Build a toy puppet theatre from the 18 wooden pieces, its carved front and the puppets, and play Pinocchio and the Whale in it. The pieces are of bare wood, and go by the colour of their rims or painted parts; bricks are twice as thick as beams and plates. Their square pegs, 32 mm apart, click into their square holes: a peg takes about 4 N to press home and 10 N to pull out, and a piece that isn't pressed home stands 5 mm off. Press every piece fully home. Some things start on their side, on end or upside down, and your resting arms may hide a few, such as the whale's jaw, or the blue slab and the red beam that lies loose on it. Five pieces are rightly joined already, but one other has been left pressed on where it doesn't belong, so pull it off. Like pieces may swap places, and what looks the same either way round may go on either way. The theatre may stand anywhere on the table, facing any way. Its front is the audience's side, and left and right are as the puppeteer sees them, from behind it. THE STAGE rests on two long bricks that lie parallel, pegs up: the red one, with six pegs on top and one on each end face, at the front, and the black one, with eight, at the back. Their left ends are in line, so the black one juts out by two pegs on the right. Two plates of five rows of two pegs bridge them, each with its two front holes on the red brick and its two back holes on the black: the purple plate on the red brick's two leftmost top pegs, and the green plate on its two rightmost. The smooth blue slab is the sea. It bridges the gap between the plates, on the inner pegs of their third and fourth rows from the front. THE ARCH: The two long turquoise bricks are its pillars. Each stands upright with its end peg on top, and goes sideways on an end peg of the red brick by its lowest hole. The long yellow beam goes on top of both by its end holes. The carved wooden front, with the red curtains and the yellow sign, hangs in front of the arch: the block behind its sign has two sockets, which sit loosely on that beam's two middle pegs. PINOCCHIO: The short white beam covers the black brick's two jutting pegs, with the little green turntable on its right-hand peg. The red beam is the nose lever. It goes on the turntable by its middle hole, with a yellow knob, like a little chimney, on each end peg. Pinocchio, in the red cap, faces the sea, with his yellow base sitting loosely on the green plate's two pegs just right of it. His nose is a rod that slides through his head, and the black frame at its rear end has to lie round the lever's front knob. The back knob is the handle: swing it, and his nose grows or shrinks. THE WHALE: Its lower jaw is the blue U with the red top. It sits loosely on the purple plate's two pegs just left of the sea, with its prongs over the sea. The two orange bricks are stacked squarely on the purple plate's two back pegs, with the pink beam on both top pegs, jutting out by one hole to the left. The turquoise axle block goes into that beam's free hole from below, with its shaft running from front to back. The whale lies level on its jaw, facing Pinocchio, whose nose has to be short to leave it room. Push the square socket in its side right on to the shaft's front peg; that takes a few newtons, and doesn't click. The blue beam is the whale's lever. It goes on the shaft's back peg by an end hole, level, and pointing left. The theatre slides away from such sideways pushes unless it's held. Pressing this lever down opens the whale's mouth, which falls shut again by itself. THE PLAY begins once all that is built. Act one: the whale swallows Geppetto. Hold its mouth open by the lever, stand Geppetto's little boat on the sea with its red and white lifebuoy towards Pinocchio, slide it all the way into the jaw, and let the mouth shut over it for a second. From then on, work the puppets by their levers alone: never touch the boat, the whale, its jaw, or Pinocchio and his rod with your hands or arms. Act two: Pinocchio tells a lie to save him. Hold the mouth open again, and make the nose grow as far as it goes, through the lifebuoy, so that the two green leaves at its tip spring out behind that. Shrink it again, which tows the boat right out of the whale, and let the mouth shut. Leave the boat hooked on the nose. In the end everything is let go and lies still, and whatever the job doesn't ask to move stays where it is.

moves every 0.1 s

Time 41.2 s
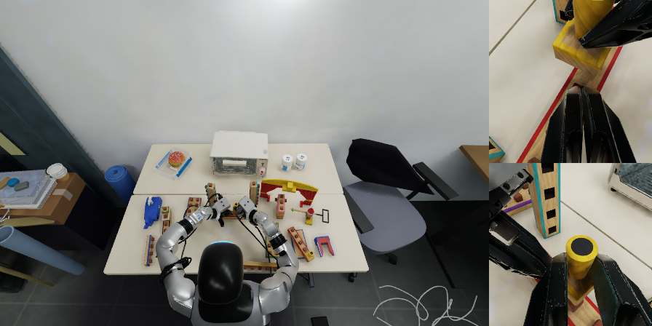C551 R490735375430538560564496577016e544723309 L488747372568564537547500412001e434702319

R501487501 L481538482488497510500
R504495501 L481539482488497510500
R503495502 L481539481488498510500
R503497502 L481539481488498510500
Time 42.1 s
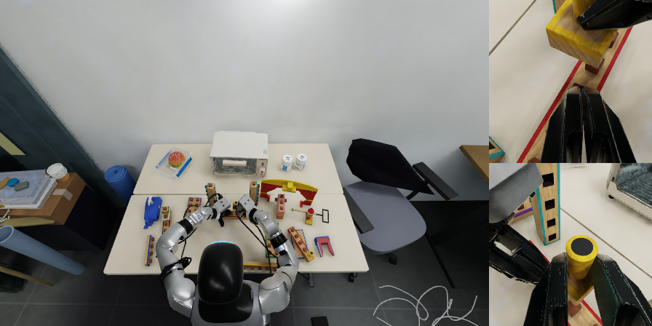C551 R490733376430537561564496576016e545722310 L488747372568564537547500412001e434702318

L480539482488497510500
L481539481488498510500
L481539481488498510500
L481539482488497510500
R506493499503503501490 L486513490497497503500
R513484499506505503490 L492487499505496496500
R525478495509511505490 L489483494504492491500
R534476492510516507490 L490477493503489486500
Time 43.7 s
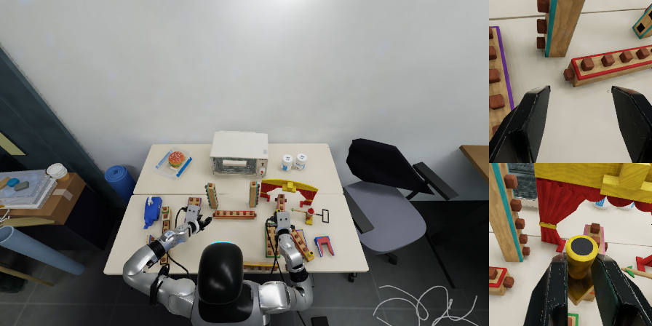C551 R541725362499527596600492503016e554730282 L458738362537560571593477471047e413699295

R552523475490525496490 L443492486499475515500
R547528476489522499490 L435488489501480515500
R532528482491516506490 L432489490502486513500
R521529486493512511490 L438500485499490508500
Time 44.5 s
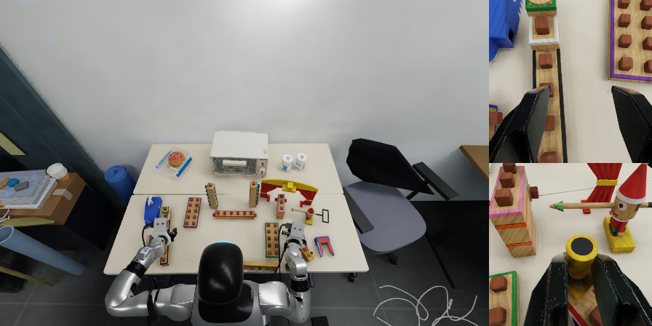C551 R558739354523540589597498476016e551733273 L419741350497568573600496508047e409696275

R499506499 L475506492498492505500
R499506498 L481511490496492503500
R499505498 L489509492496495501500e500509496
R499505498 L494506494497498501500e500507498
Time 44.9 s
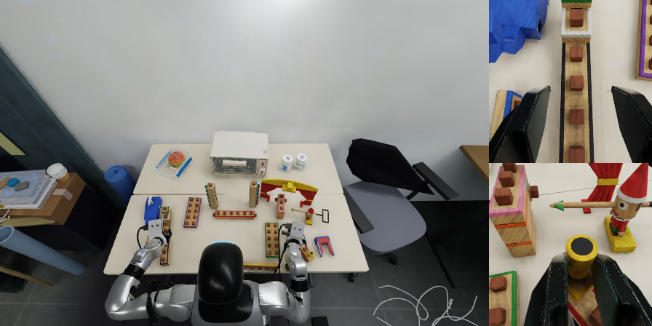C551 R558739354523540589597498476016e551733273 L413743348490569571599498516047e409698273

R499504498 L497505496
R499503498 L498504496497500502500
R499502499 L499504496
L499504496
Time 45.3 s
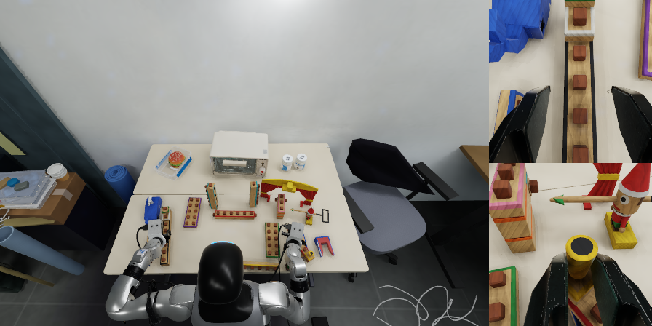C551 R558740354523541588597498476016e551733273 L412743347489570571599500516047e409699273

L500504497
L500503498
L501502499
hold
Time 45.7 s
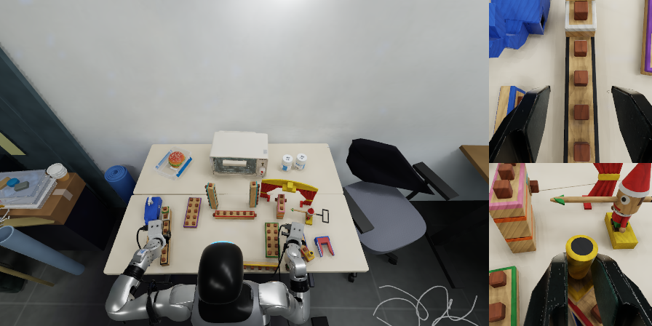C551 R558740354523541588597498476016e551733273 L412744347488571570599500516047e409699273

hold
hold
hold
R500502499
R500504499
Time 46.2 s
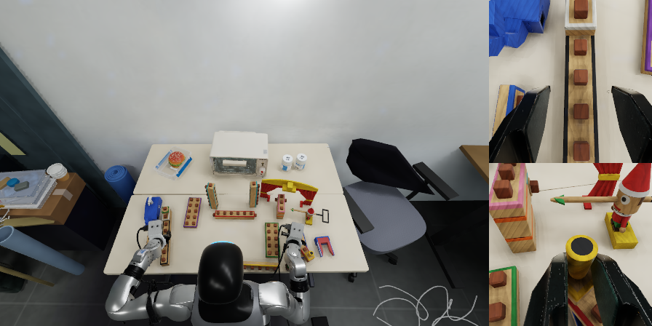C551 R558741354523541588597498476016e551733273 L412744347488571569599500516047e409699273

R501504499
R501503500
R501503500
R501504500
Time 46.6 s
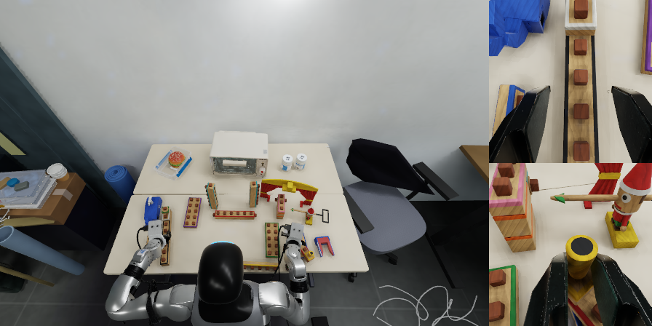C551 R558741354523540589597498476016e551734272 L412744347488571569599500516047e409699273

R501503500
R501503500
R500502499
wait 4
R500503499
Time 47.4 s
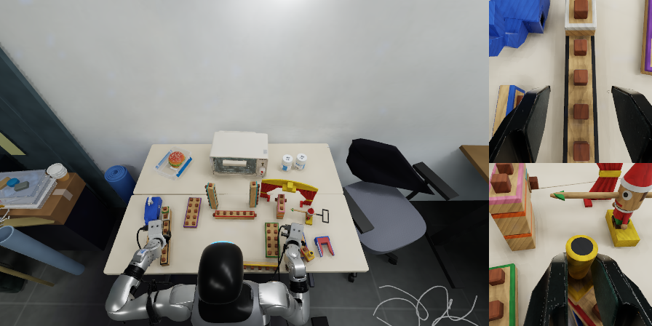C551 R558742354523541588597498476016e550734272 L412744347488571570599500516047e409699273

R500505499499500500490
R500507498498500501490
R500510498496500501490
R500512497496500501490
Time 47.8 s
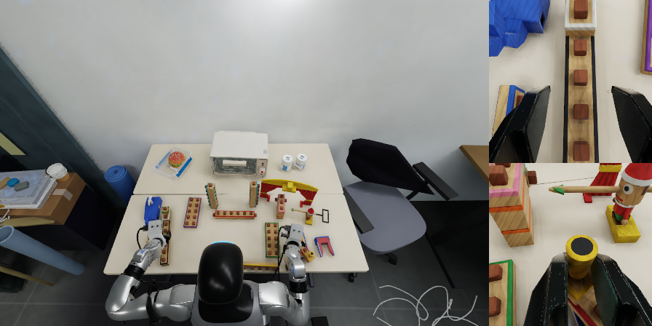C551 R558743353523542588597498476016e550734271 L412744347488571570599500516047e409699273

R499511497496500501490
R499512496496500501490
R499514495495500501490
R499515495495500501490
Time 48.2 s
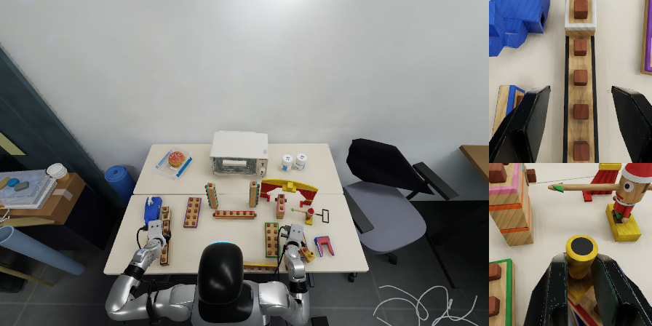C551 R558744353523542588597498475016e550734271 L412744347488571570599500516047e409699273

R498517495494500501490
R498519494494500501490
R499517495494500501490
R499516495494499501490
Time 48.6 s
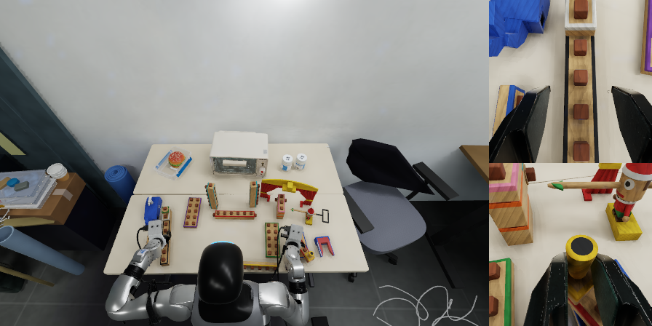C551 R558745353524541588597498475016e550734270 L412744347488571570599500516047e409699273

R499515495494499502490
R499515494494499501490
R498515494494499501490
R498515495494499501490
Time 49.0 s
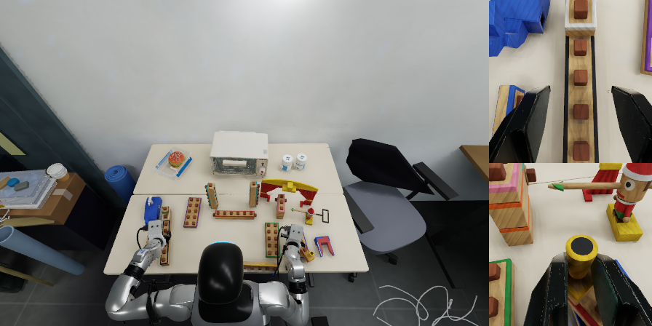C551 R558745353523540588597498475016e550734270 L412744347488571570599500516047e409699273

R499515495493500501490
R499515494493500501490
R499515494493500501490
R499515494493499501490
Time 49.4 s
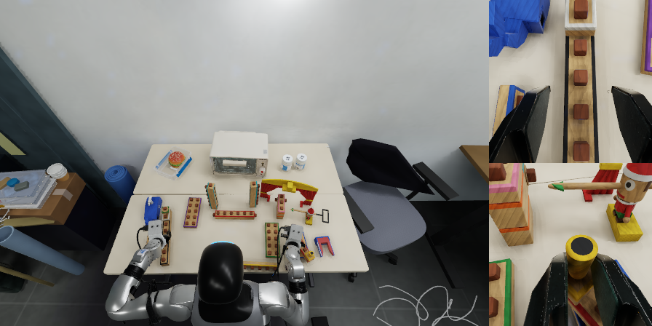C551 R558745353523541588597498475016e550734270 L412744347488571570599500516047e409699273

R499516494493500501490
R499509496496500501490
R500502499499500500490
R499500500500500500490
R500498500501500500490
R499499500500500500518
R499500500500500500518
R500500500500500500513
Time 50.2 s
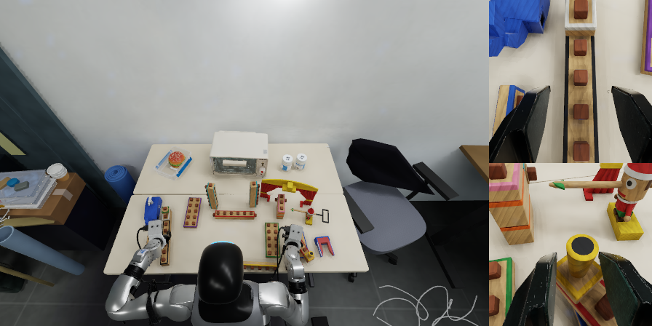C551 R558745353523541588597498475032e550734270 L412744347488571570599500516047e409699273

hold
hold
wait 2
R499493495
R497487489
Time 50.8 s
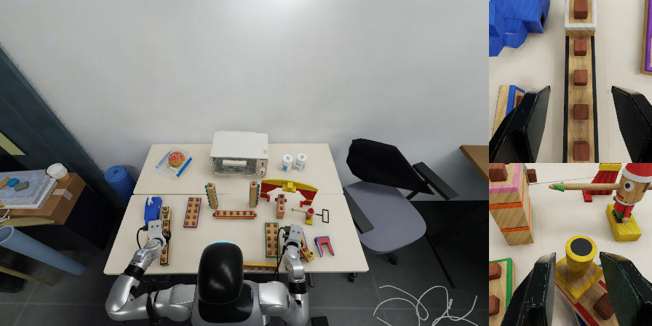C551 R558743352524540588597497475032e550734270 L412744347488571570599500516047e409699273

R495484484
R494484483
R495488489498494496500
R496491494497488491500
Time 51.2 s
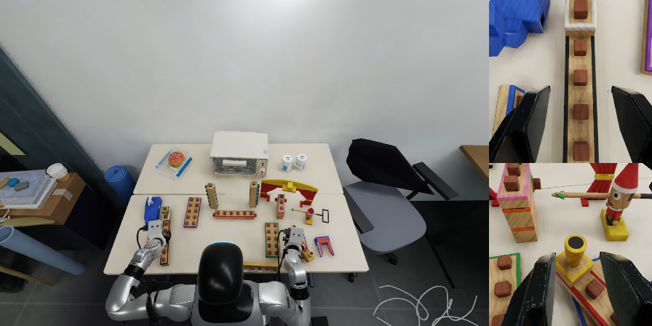C551 R557738348522540589598494479032e551732267 L412744347488571570599500516047e409699273

R494492501498479484500
R492490505501474481500
R488489510503469481540
R484490511504467482540
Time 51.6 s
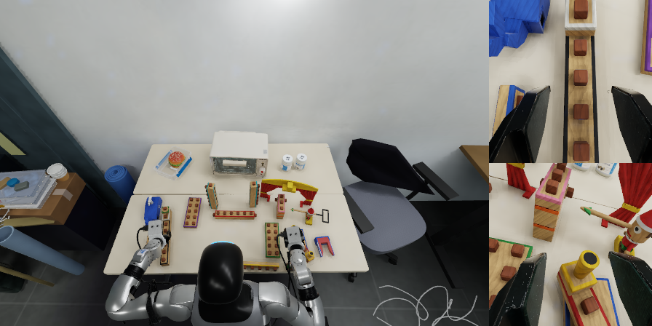C551 R552735349499537593596473512056e560723264 L412744347488571570599500516047e409699273

R483492511504466482533
R483495509503466481514
R485498507502466480505
R486500505502467478500
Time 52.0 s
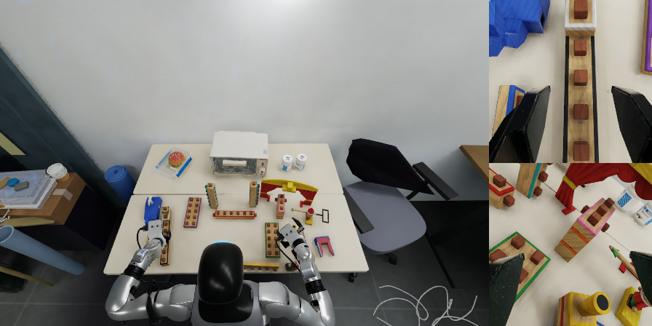C551 R545733352468537587574452548079e565716267 L412744347488571570599500516047e409699273

R488501503502468477500
R489502502502469476500
R491503500502470475500
R493503500502471474500
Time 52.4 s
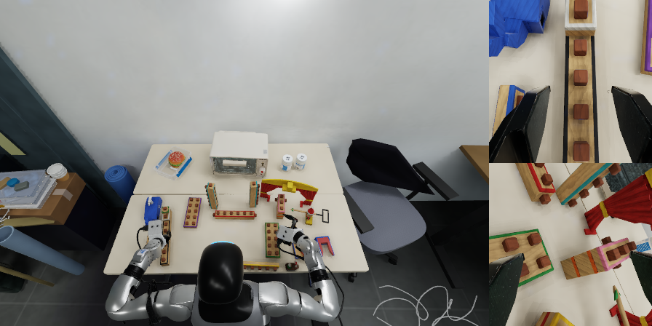C551 R540733353448547571533434568079e568711274 L412744347488571570599500516047e409699273

R495504498502472473500
R496504498502472473500
R497505496501472473500
R498506496501472473500
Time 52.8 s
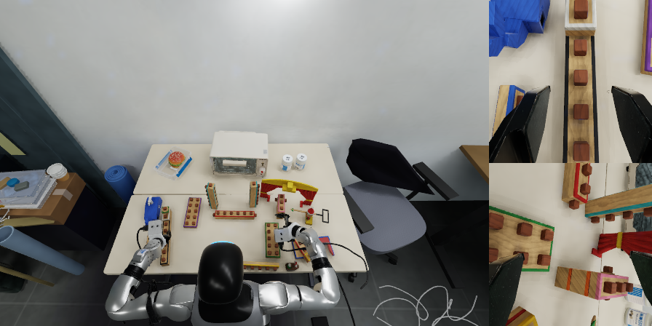C551 R536735352443563552484429568079e569707283 L412744347488571570599500516047e409699273

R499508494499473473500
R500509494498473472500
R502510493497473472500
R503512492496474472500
